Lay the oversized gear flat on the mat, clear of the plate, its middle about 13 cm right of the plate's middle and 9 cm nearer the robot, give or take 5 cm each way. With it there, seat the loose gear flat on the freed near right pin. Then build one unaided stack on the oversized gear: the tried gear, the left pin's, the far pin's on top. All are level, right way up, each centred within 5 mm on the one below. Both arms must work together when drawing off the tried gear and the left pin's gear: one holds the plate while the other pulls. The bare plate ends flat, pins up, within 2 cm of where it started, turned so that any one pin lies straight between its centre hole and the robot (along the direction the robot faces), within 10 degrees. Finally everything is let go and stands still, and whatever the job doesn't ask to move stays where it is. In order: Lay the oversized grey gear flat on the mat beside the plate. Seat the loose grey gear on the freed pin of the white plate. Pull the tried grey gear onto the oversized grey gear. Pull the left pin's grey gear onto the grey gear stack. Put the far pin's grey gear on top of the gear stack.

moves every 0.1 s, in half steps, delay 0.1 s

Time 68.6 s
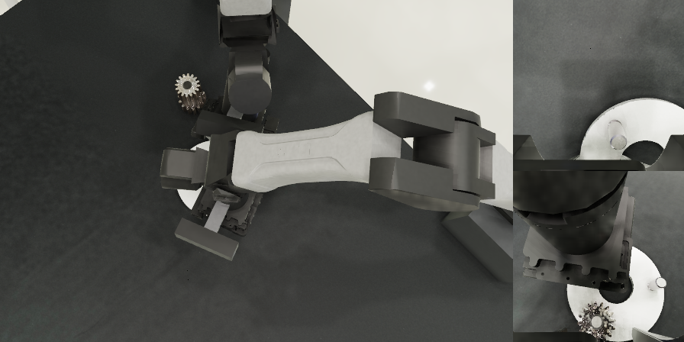C578 R493710297483575436403497522074 L495713281494599485408501539042

R496508475489504500500
R496502475490504499500
R495496476490504499500
R495492476492504500500
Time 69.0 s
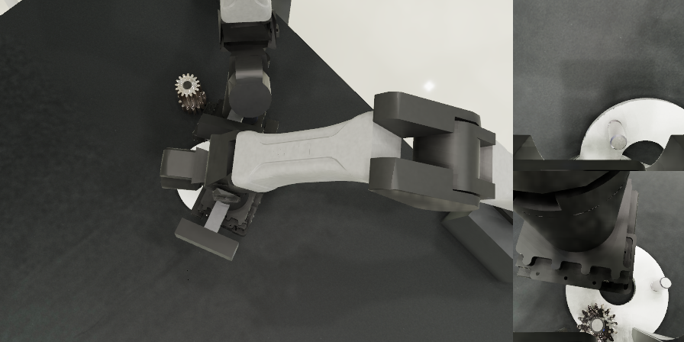C578 R493712296483575436403497522074 L495713281494599485408501539042

R497494477492504500500
R497494480492504500500
R497496483492504500500
R495498487494504500500
